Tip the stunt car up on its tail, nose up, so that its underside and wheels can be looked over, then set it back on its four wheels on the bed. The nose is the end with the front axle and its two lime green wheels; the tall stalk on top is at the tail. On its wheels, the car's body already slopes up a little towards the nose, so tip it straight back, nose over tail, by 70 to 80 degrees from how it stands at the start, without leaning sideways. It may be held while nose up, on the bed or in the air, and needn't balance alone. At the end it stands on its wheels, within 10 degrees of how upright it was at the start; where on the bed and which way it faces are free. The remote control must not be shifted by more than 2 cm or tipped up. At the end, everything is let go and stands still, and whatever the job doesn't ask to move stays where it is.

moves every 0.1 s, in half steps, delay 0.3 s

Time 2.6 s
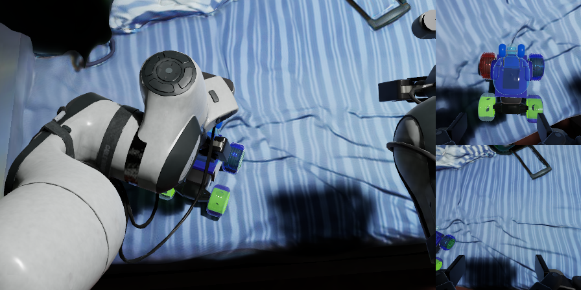C564 R574681361494589546600503508090e568635211 L484733358504599516595501469090e446609252

L520518507
L518518507498504498500
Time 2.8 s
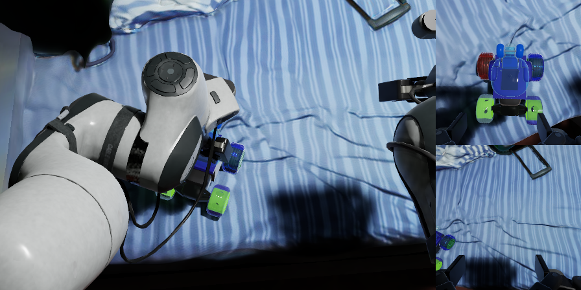C564 R574681361494589546600503508090e568635211 L485735358504599515595501468090e446608254

L518514507
L516508507
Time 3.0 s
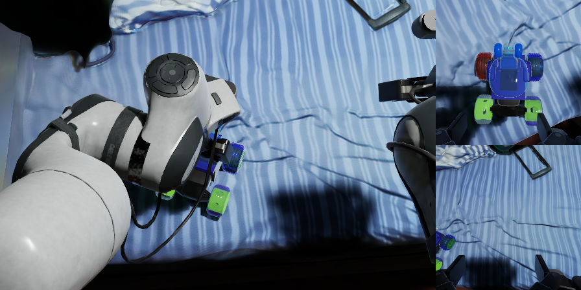C564 R574681361494589546600503508090e568635211 L485736358504599515595501468090e447608255

L515502509
L513498509
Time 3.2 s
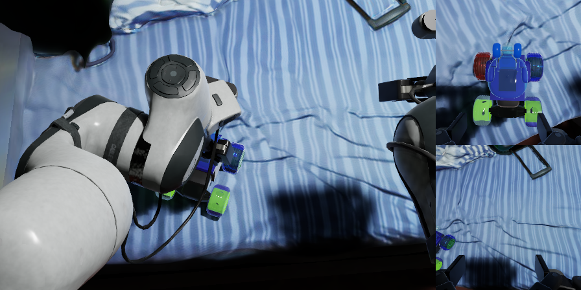C564 R574681361494589546600503508090e568635211 L486737358504599515595501468090e447608256

L514498507
L512500505
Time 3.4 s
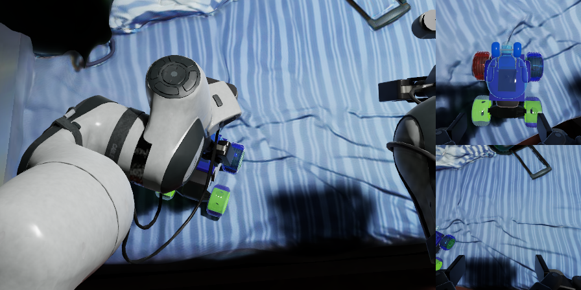C564 R574681361494589546600503508090e568635211 L486738358504599514595500468090e447608257

L508500505
L504502502
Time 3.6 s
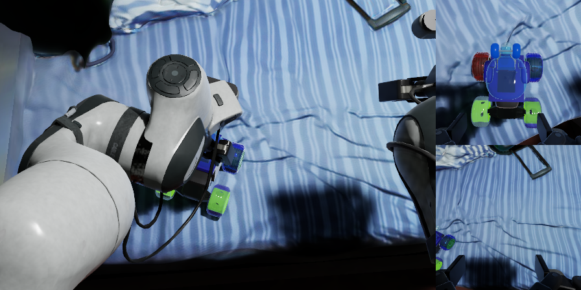C564 R574681361494589546600503508090e568635211 L486738359505599514595500467090e447608258

hold
hold
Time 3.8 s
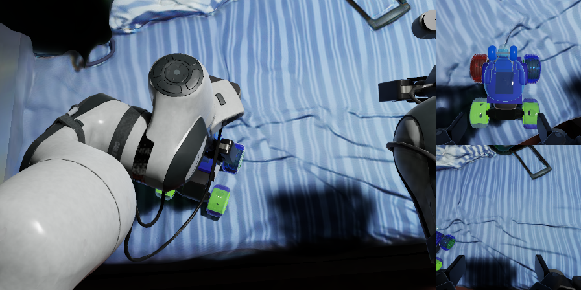C564 R574681361494589546600503508090e568635211 L487738359505599514594500467090e447608258

hold
hold
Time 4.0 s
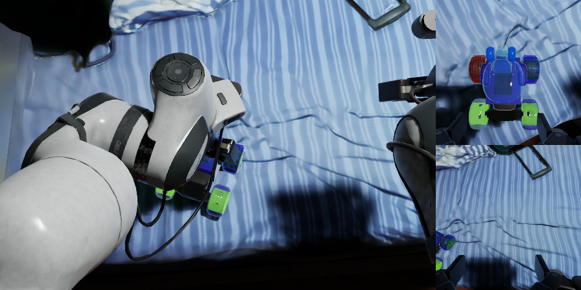C564 R574681361494589546600503508090e568635211 L488738359505599514594500466090e447608259

hold
hold
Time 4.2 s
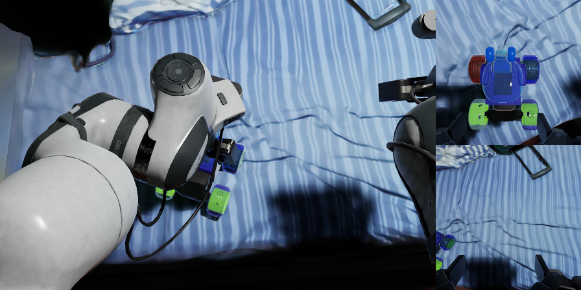C564 R574681361494589546600503508090e568635211 L488738359505599514594500466090e447608259

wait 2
L498528502
L498558506
L498582506
L496592504
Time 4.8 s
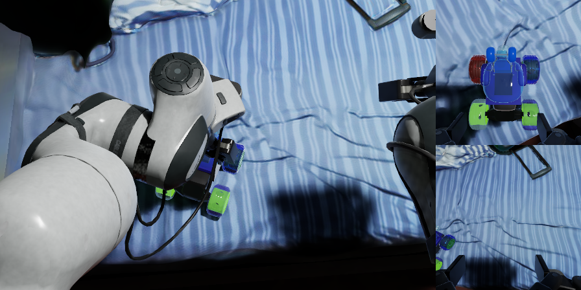C564 R574681361494589546600503508090e568635211 L488738360505599514594500466090e447608259

L494586504
L492570505
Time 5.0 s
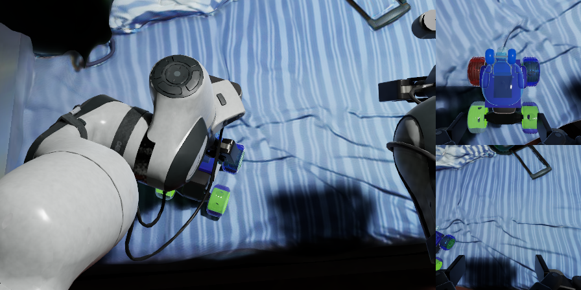C564 R574681361494589546600503508090e568635211 L488741360506599515594499466090e448608262

L490554505
L490540505
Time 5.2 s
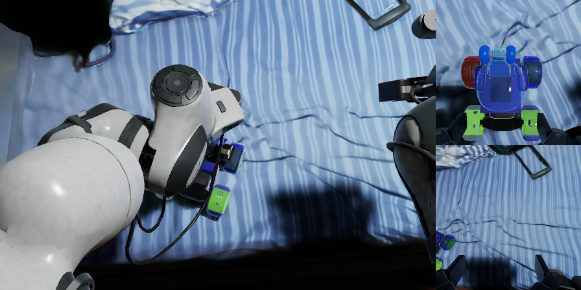C564 R574681361494589546600503508090e568635211 L489748360507599514594498466090e449608268

L492528505
L492522505
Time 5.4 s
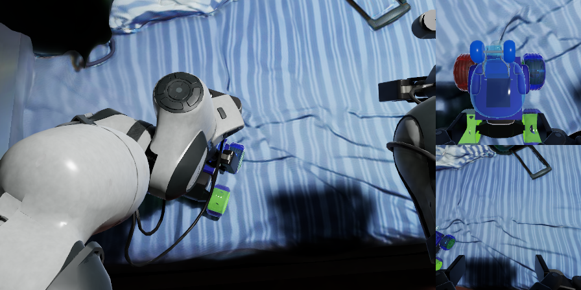C564 R574681361494589546600503508090e568635211 L489753360507599514594498465090e450609274

L494520506
L494520506
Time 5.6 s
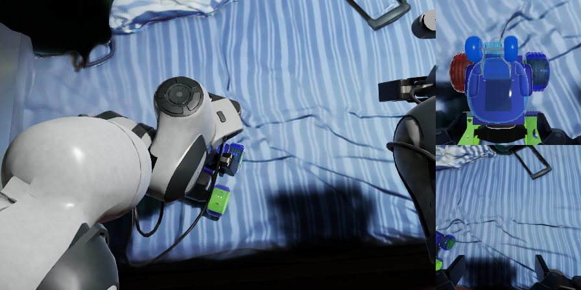C564 R574681361494589546600503508090e568635211 L489756361507599513594498465090e451609277

L494522506
L494520506
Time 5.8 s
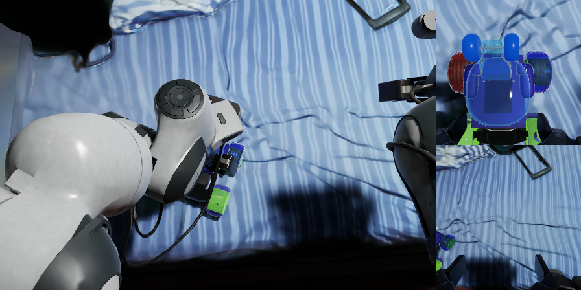C564 R574681361494589546600503508090e568635211 L489758361507599513594498465090e451609279

L496514504
L496508504
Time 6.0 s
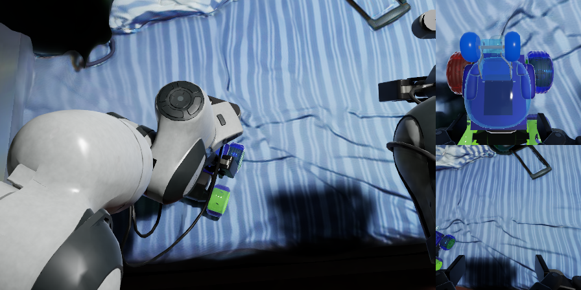C564 R574681361494589546600503508090e568635211 L488759361506599514594499465090e451610280

L496504506
L496502506
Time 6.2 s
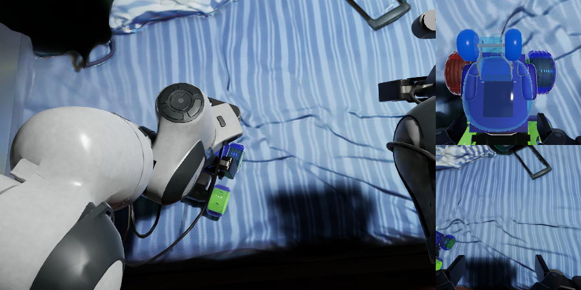C564 R574681361494589546600503508090e568635211 L488760361506599514594499465090e451610282

L494502506
L496502504
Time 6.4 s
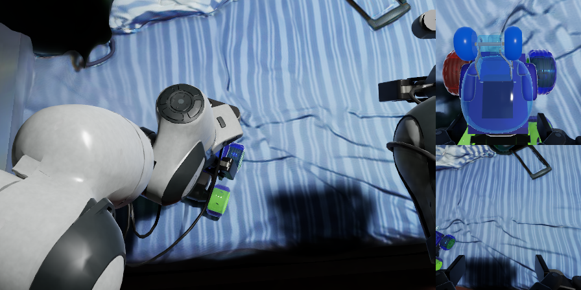C564 R574681361494589546600503508090e568635211 L488761361506599513594499465090e451610282

hold
hold
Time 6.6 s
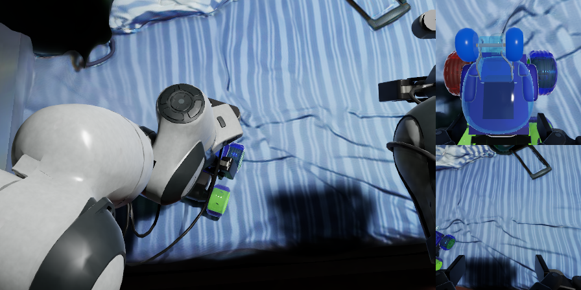C564 R574681361494589546600503508090e568635211 L488761361506599514594499466090e451610283

hold
hold
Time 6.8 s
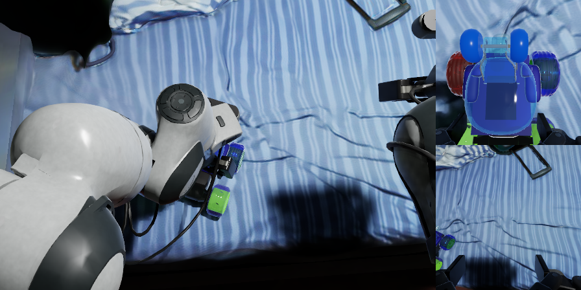C564 R574681361494589546600503508090e568635211 L488761361505599514594500466090e451610283

hold
hold
